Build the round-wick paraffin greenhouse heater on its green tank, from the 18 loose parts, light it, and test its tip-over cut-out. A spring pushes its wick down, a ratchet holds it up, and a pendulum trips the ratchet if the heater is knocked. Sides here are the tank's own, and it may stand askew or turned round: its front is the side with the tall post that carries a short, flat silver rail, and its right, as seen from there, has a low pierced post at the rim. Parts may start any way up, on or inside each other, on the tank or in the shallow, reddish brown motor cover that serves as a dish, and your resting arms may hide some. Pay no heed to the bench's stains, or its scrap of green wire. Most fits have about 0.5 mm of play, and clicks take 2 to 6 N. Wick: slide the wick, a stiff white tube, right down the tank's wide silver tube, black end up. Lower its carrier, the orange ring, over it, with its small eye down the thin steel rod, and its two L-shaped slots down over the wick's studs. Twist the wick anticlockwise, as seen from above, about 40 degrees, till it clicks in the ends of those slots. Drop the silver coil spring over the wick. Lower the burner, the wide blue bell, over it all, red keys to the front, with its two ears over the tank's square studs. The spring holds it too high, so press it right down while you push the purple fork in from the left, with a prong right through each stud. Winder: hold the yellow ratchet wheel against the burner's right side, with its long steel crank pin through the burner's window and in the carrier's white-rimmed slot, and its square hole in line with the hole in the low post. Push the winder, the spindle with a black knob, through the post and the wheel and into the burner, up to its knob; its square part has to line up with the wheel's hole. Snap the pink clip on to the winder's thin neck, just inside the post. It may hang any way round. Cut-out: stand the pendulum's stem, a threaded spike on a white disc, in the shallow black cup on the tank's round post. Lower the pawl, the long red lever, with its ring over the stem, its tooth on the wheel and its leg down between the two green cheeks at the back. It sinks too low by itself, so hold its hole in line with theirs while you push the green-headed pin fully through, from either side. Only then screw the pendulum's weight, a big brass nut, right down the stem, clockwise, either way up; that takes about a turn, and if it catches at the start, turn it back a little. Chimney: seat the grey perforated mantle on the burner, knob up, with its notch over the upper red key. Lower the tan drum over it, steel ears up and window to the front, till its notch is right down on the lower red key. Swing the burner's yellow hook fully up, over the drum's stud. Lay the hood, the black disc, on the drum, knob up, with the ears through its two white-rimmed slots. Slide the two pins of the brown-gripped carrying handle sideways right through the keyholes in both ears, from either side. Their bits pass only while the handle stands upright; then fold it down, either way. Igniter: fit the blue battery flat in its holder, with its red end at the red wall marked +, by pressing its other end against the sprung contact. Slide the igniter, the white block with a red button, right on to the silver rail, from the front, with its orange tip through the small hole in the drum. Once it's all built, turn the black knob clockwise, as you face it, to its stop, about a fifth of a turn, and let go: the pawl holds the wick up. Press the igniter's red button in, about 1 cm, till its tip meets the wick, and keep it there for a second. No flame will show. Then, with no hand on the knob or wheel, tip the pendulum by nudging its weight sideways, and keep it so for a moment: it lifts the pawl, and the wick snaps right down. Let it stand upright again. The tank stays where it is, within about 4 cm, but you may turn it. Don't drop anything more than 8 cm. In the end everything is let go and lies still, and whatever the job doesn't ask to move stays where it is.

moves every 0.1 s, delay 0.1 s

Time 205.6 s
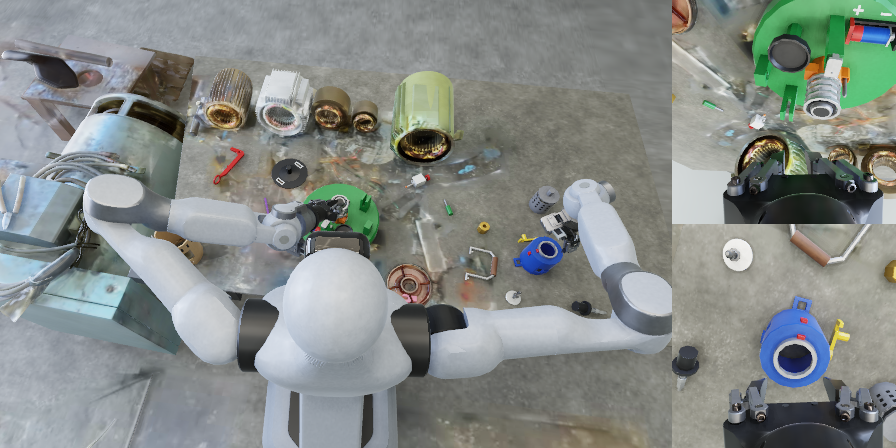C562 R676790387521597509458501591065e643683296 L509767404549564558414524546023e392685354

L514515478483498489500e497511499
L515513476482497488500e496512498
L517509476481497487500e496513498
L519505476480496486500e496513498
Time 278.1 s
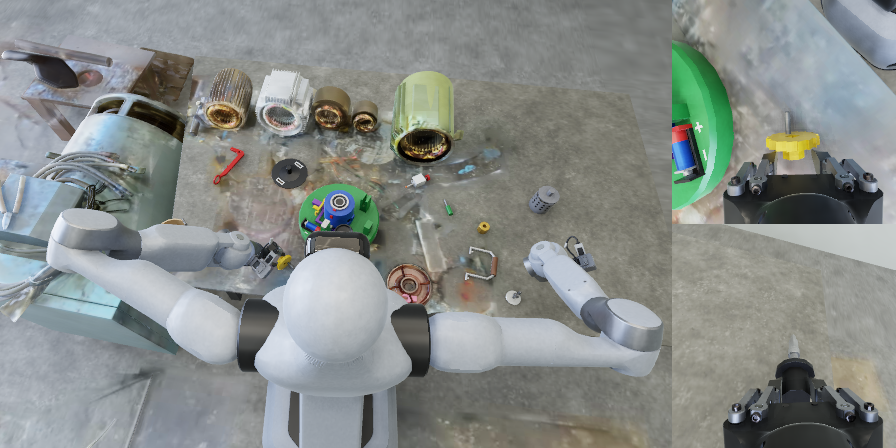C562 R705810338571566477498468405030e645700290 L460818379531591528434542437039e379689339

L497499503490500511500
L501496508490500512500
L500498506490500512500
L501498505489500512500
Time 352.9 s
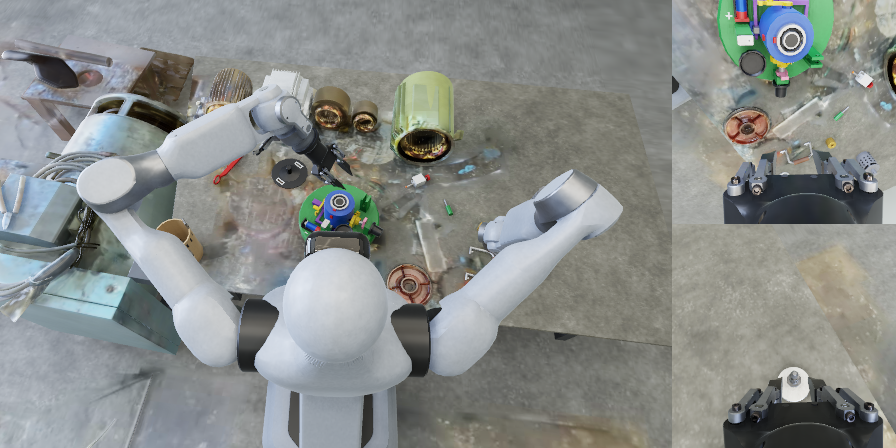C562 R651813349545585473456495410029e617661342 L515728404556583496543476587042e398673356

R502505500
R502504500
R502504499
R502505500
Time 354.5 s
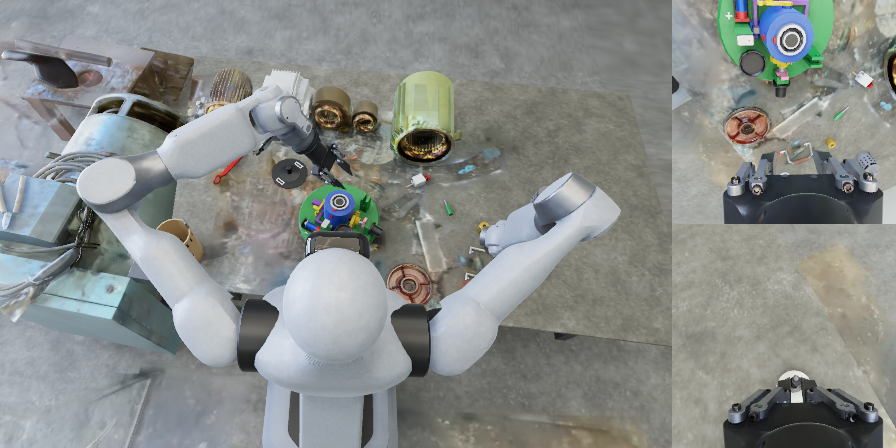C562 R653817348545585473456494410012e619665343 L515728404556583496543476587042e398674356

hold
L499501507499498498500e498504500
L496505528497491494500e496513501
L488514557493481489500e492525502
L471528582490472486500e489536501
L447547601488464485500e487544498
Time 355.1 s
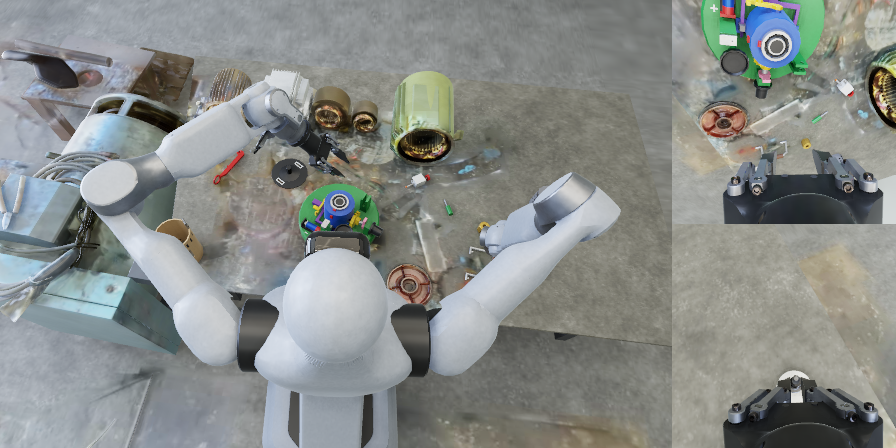C562 R653817348545585473456494410012e619665343 L512732420565576502523478595042e396681357

L418568608487457486500e485548494
L387591603487453490500e485549490
L423562556492473496500e491529493
L409570542492473499500e492528491
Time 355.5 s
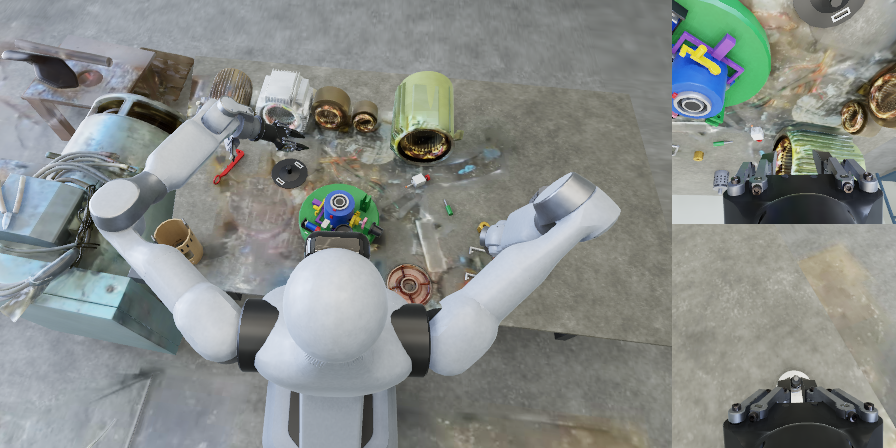C562 R653817348545585473456494410012e619665343 L478760459568567529465495594042e390698354

L375588546492462500500e490534487
L396576525492472503500e491525487
L400567506493476504500e492521487
L390566504495473504500e493522487
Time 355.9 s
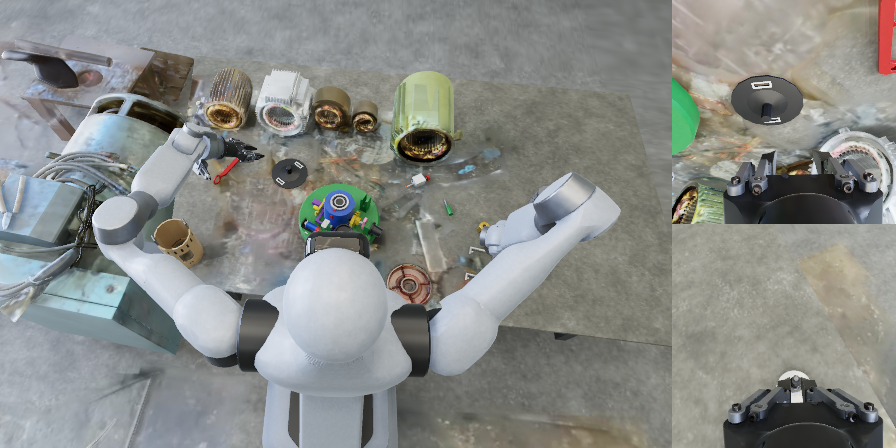C562 R653817348545585473456494410012e619665343 L435789473551571550428502570042e387710349

L411556493495481505500e493516488
L433538490496486504500e495510491
L456524496498490502500e499508496
L467518493498494503500e498505496
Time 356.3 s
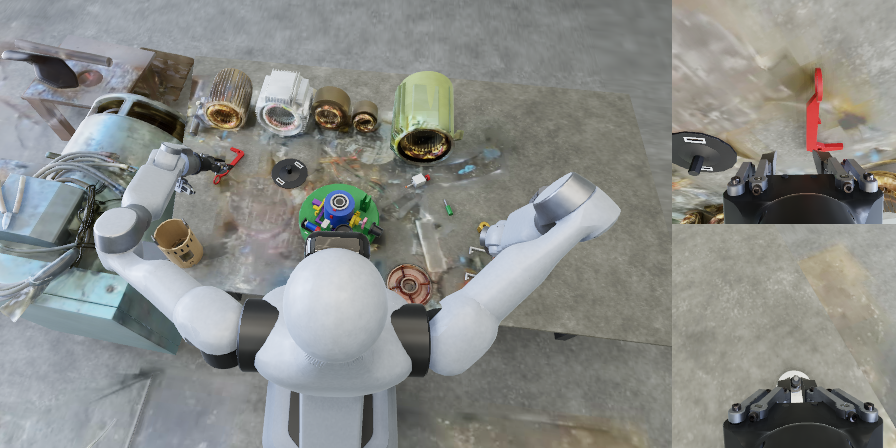C562 R653817348545585473456494410012e619665343 L402809469533577555413502550042e385715346

L491503498
hold
hold
hold
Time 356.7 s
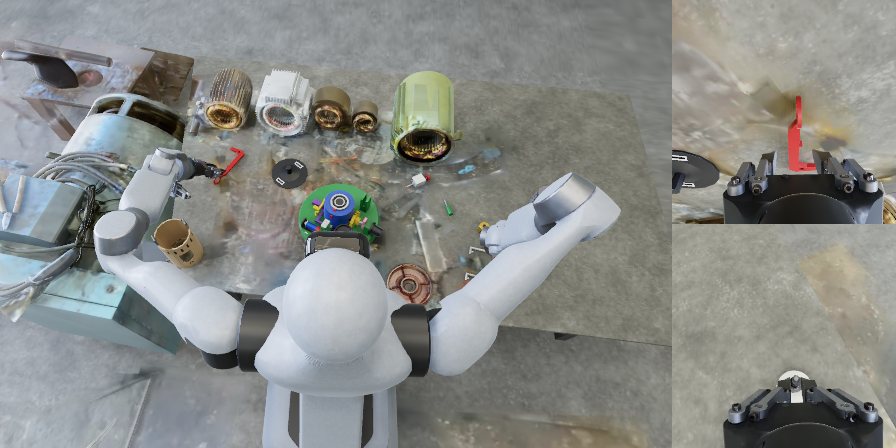C562 R653817348545585473456494410012e618663342 L400810469531577555413501549042e385715346

hold
R500483500
R500465500
R500474503
R500492501
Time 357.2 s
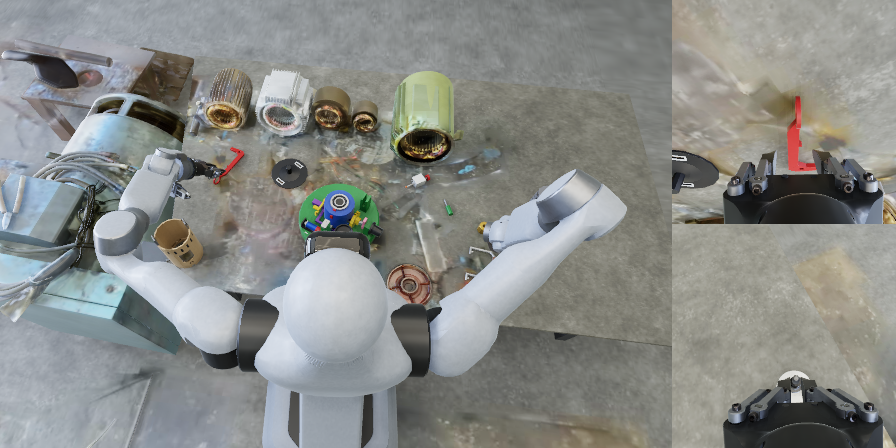C562 R653809348544585473456494410012e617659340 L400810469531577555413501549042e385715346

R500500498
hold
hold
R500499502e500500500
R498499509503501500490e499499500
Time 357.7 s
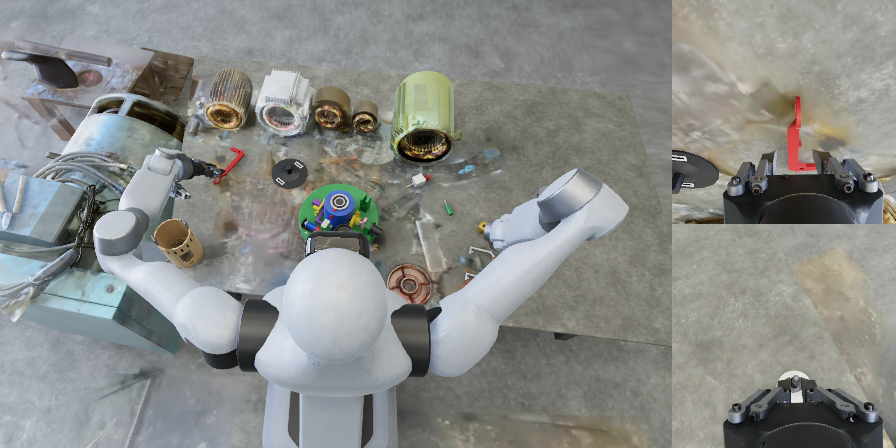C562 R653808348544585473456494410012e616657339 L400810469531577555413501549042e385715346

R496499519506502500490e499498500
R494497529509503499490e498498500
R493495538512504499490e497497500
R491492545513505499490e496496500
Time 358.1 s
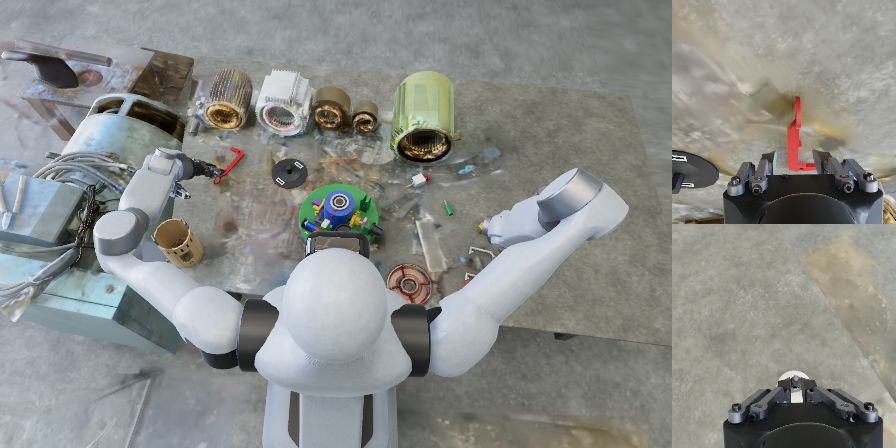C562 R651808356544588479453503412012e616657339 L400810469531577555413501549042e385715346

R491488551515506499490e496495500
R490485557517506499490e495494500
R490480560518508499490e495494500
R489475561519509499490e495493499
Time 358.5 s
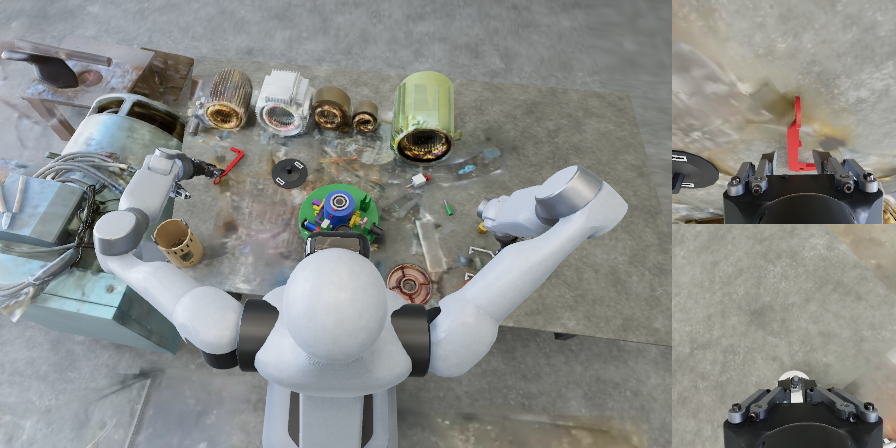C562 R646803379544590497443525422012e614654339 L400810469531577555413501549042e385715346

R490470562520510498490e495493499
R489467559520511498490e494493500
R488463557519512499490e494493500
R488459552518513499490e494492499
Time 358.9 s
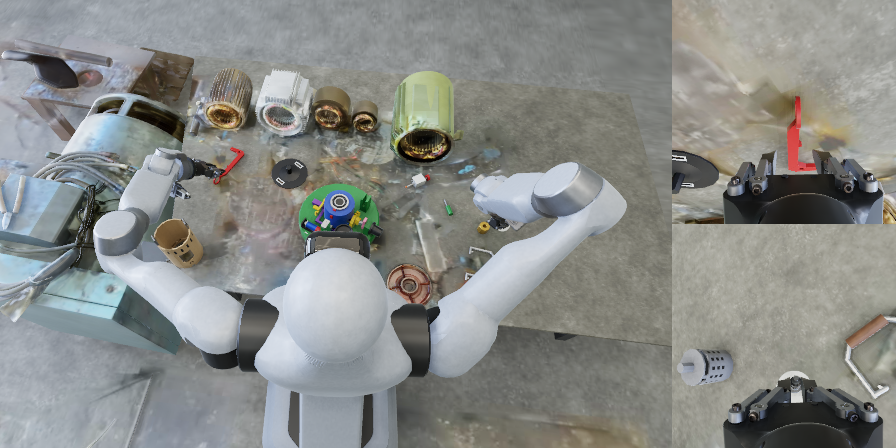C562 R642793401547587513433544441012e612652339 L400810469531577555413501549042e385715346

R488456548518514499490e493492499
R486455542516514500490e493492499
R485455536515514500490e493492498
R484455530513515501490e493492498
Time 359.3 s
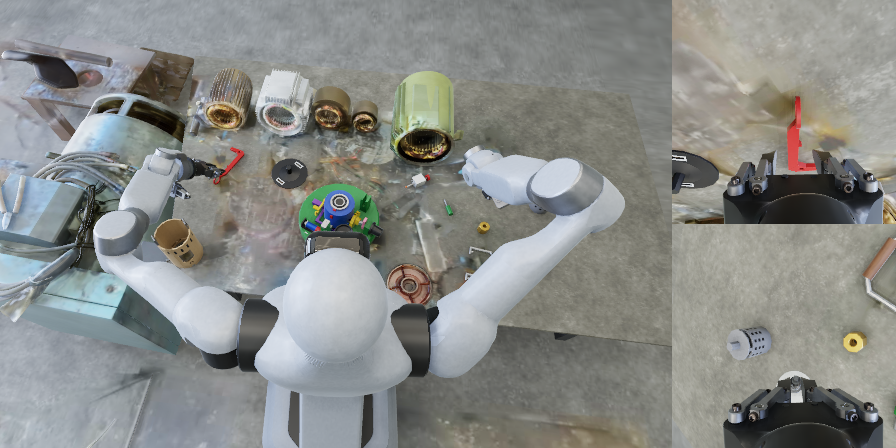C562 R637776419552583522423556469012e610649339 L400810469531577555413501549042e385715346

R481457522511514502490e493492498
R480458518510514502490e493492498
R478461511508514503490e493492498
R476463507506513503490e493492498
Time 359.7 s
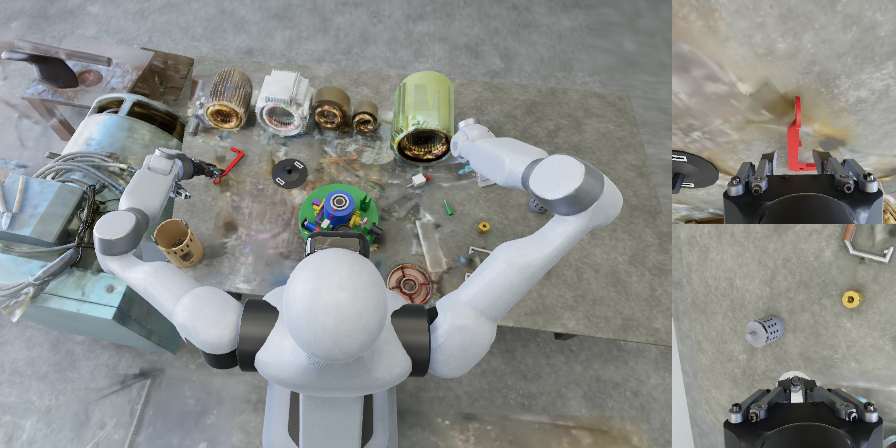C562 R630760427555581522418557496012e607646338 L400810469531577555413501549042e385715346

R474466503504511504490e494493498
R472469499502510504490e494493498
R473470496501509504490e494493498
R472473495500507505490e494493498
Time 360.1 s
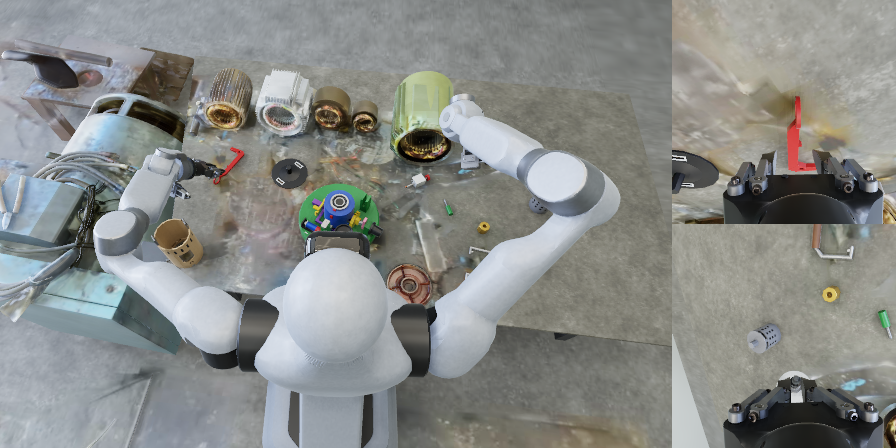C562 R618746426553584514415551514012e604643337 L400810469531577555413501549042e385715346

R473475494500507505490e495494498
R474477493499506504490e495495499
R476480493498504504490e495496499
R478482494498503503490e496496499
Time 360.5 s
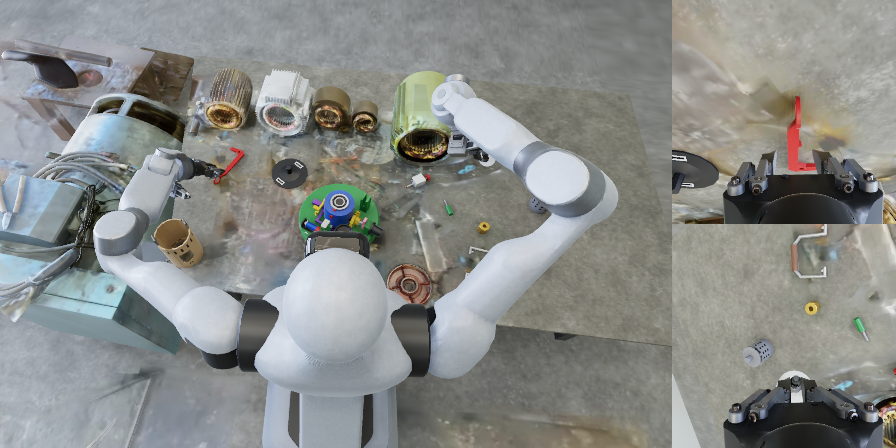C562 R608738423549587508414546521012e603641337 L400810469531577555413501549042e385715346

R482485494499502503490e497496499
R484488495499501502490e497497498
R489490496499501501490e498498499
R492494499e498499500
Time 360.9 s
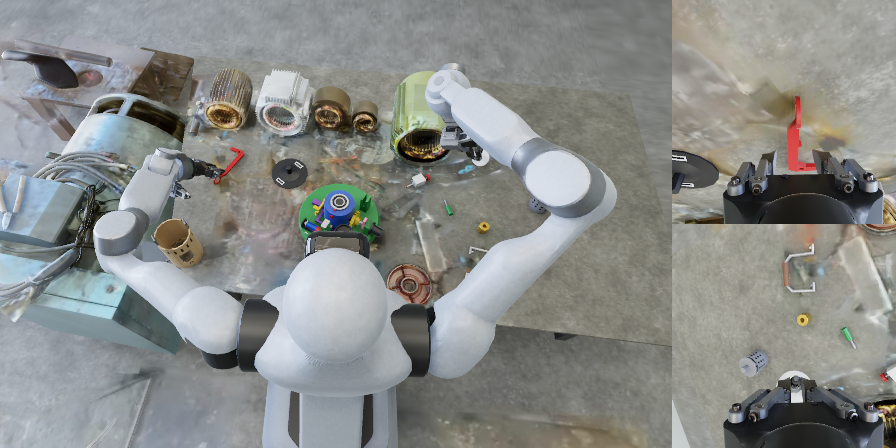C562 R601733420546589504413544522012e602640336 L400810469531577555413501549042e385715346

R497497500e499499499
R499498501
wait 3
R490508500499500503490e498502505
R465531498495502509490e493509518
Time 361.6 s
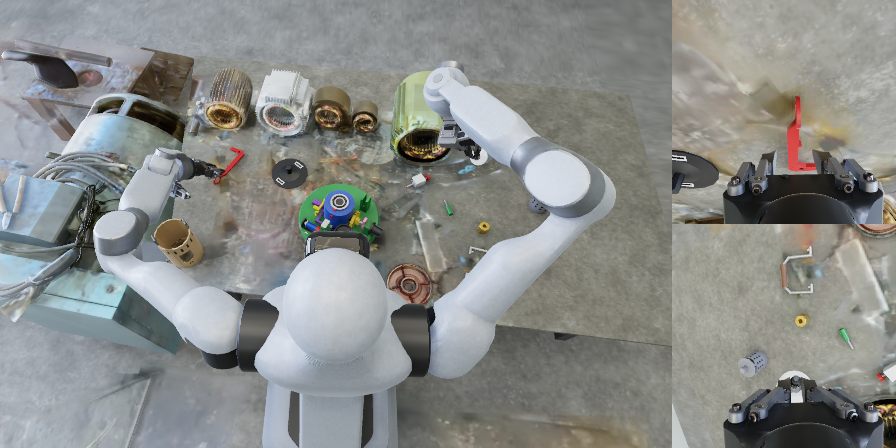C562 R599733420544590504412542522012e600641339 L400810469531577555413501549042e385715346

R433560493490504517490e486520535
R405581486486506523490e480532547
R387588476483510526490e476542553
R377585465480512527490e473551552
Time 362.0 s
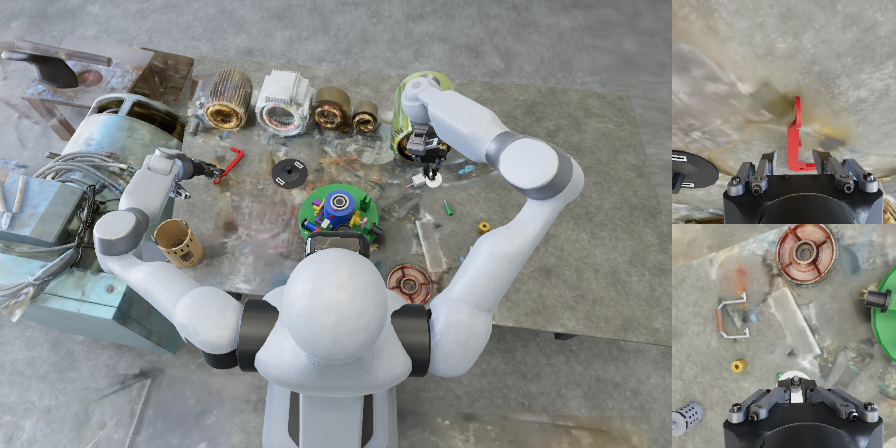C562 R567757416518598487406521526012e595649351 L400810469531577555413501549042e385715346

R378574459479513525490e474556546
R391558459480513522490e476555537
R414539465483511517490e481545526
R449521479490507509490e489529514
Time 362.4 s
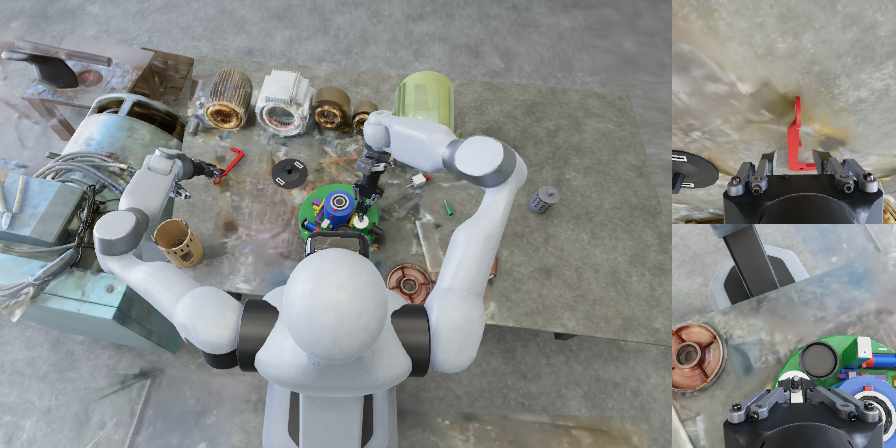C562 R515785398476587458410496543012e585670369 L400810469531577555413501549042e385715346

R480508493497503504490e496512505
R495501500
hold
hold
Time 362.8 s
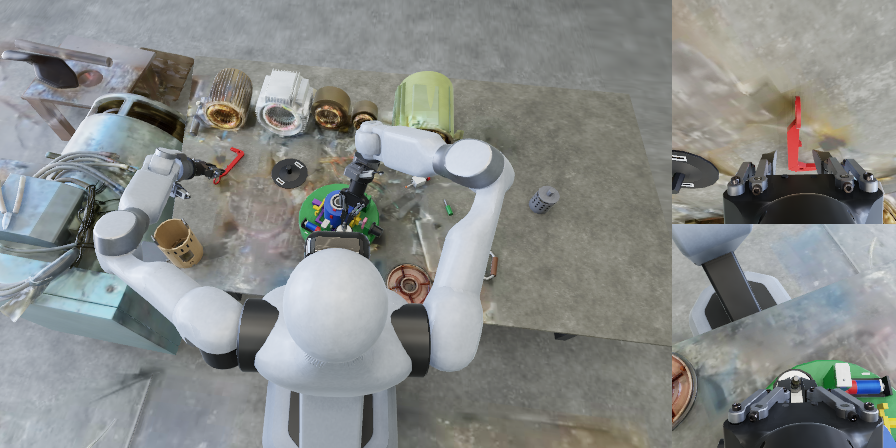C562 R510787397472585456411494546012e583675371 L400810469531577555413501549042e385715346

hold
R500502500500498500490
R500504501500496500490
R500506500500495500490
R499504500500497501490
Re503507501
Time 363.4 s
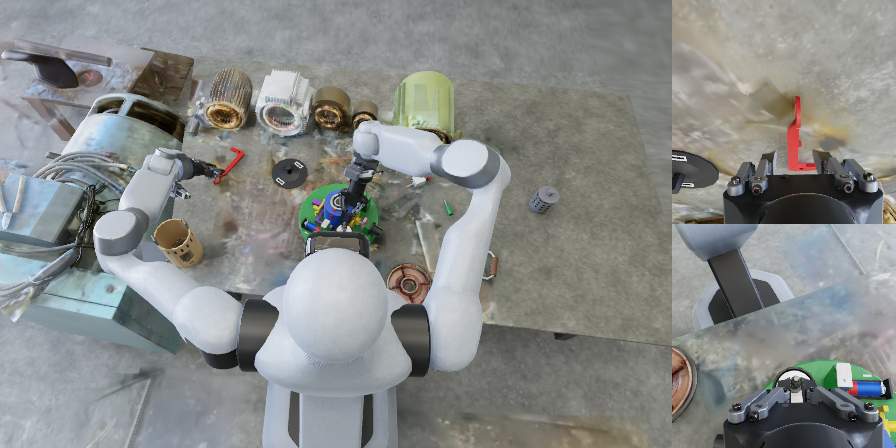C562 R510788397473585455409493541012e582676372 L400810469531577555413501549042e385715346

Re503506501
hold
hold
R501503500
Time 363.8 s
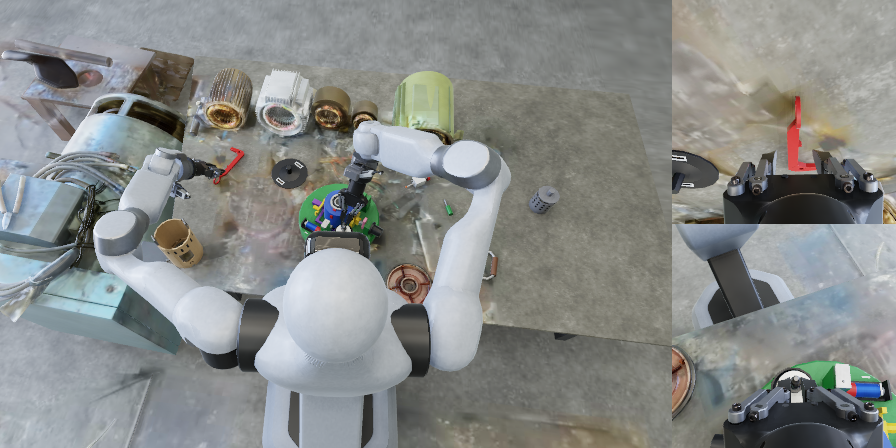C562 R510788397473585455409493541012e583678372 L400810469531577555413501549042e385715346

R501504500
R500504500
R500505500
R500505501
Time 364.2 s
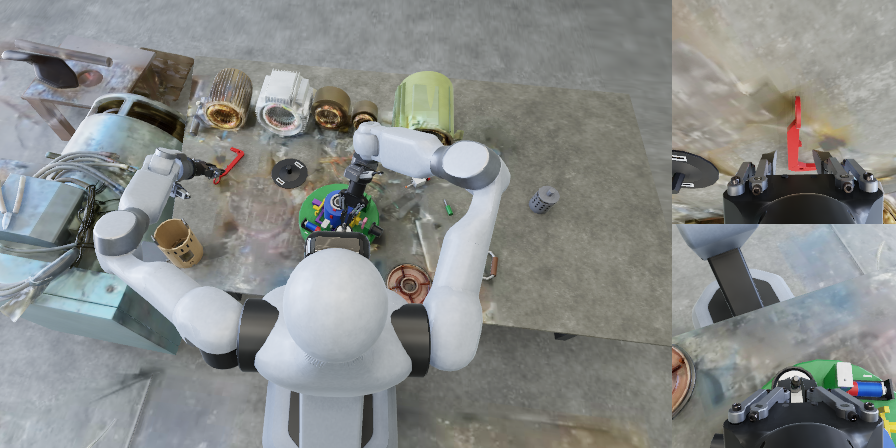C562 R510789397473585455409493541012e583678372 L400810469531577555413501549042e385715346

R500505501
R500500500
hold
R500500500
